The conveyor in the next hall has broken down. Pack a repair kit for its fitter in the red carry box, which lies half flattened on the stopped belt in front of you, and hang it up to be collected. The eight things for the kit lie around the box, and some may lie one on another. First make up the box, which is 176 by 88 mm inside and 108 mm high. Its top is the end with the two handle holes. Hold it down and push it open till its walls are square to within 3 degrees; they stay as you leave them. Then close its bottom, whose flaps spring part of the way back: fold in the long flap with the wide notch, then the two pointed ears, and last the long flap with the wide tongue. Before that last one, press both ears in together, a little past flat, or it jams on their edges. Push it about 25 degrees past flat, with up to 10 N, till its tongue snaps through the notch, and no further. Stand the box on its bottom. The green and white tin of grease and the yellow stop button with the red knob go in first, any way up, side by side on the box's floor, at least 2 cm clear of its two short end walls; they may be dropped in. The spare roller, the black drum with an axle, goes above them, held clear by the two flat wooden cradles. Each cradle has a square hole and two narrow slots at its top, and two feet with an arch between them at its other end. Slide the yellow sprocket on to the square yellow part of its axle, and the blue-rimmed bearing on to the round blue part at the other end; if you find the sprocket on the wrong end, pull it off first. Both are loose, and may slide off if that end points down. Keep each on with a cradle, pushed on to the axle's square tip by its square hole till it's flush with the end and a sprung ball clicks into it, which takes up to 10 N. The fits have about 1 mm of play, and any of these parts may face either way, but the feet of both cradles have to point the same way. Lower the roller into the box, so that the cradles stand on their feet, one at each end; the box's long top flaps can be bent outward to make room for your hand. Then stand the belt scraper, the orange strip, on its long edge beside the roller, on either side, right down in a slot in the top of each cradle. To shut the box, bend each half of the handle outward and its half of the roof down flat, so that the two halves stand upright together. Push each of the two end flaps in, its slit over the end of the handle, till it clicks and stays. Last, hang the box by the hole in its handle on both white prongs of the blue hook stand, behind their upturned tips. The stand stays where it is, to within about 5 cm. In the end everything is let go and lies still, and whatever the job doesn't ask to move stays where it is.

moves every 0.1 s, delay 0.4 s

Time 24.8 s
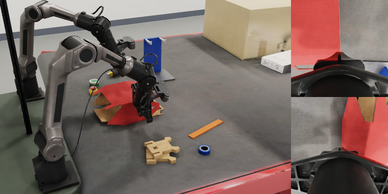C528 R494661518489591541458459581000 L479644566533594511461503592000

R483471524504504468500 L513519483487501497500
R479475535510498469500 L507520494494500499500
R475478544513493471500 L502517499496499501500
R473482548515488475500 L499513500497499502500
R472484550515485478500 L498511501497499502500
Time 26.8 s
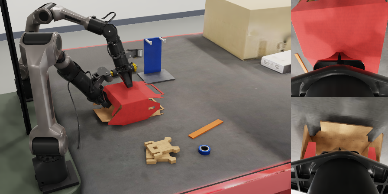C528 R464662534547583530445501583005 L485650551532589468469542585000

R470499536504523501529 L497509502
R484495528505516500513 L497509502
R498490519505508498500 L497509502
R509485513506502497500 L497509502
R511483514506500496500 L497509502
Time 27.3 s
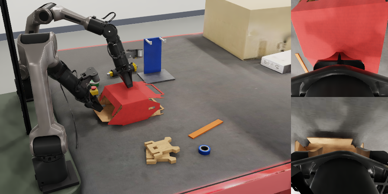C528 R451665538550584522457502590078 L485650551532589468469542585000

R511483514507499496500 L497509502
R511483514506499496500 L497509502
R510485512505498497500 L497509502
R509487510504498497500 L497509502
R506491506503499498500 L497509502
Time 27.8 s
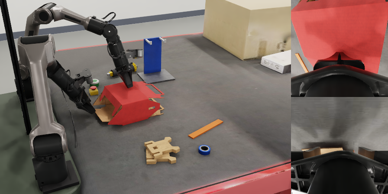C528 R446667541551585515468502595085 L485650551532589467469542585000

R503495504 L497509502
R501498502 L497509502
L497509502
L497509502
L497509502
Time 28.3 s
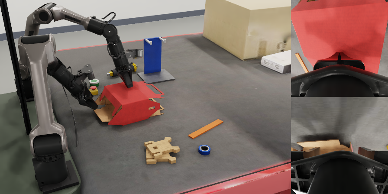C528 R448664544553582519467500594085 L485650551532589467469542585000

L497509502
R506492506 L497509503501500503500
R514484511 L496509504501500503500
R519479514 L496510504501500503500
R520478512499501500500 L495510505501500503500
R518488509 L495511505502500503500
R516498507 L494511506502500504500
R513506506 L494511505502500504500
